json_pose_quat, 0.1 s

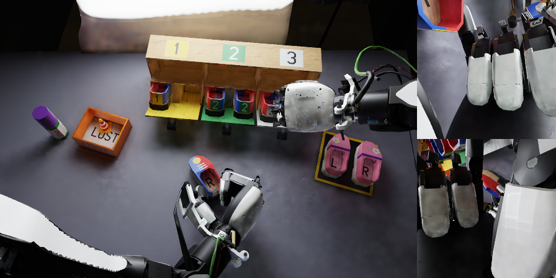R 517 -142 100, 4 0 -100, -8 -100 0, 44, tips 39 106 69, 43 37 75, 22 73 5, 37 71 -9, 48 71 -25. L 365 42 49, 35 22 -91, 51 -86 -2, 37, tips 44 -103 71, 44 -39 74, 22 -72 11, 34 -72 -3, 47 -70 -18. Camera 173 51 726, 40 1 -92, 2 -100 0
{"right": {"position": [0.517, -0.142, 0.100], "rotation": [0.002, 0.999, -0.039, 0.018], "gripper": 0.044, "thumb": [0.039, 0.106, 0.069], "index": [0.043, 0.037, 0.075], "middle": [0.022, 0.073, 0.005], "ring": [0.037, 0.071, -0.009], "little": [0.048, 0.071, -0.025]}, "left": {"position": [0.365, 0.042, 0.049], "rotation": [0.063, -0.943, -0.256, -0.202], "gripper": 0.037, "thumb": [0.044, -0.103, 0.071], "index": [0.044, -0.039, 0.074], "middle": [0.022, -0.072, 0.011], "ring": [0.034, -0.072, -0.003], "little": [0.047, -0.070, -0.018]}}

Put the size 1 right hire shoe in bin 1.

{"right": {"position": [0.485, -0.138, 0.119], "rotation": [-0.022, 0.998, -0.030, 0.049], "gripper": 0.050, "thumb": [0.039, 0.105, 0.069]}, "left": {"position": [0.372, 0.043, 0.084], "rotation": [0.057, -0.959, -0.211, -0.179], "gripper": 0.020}}
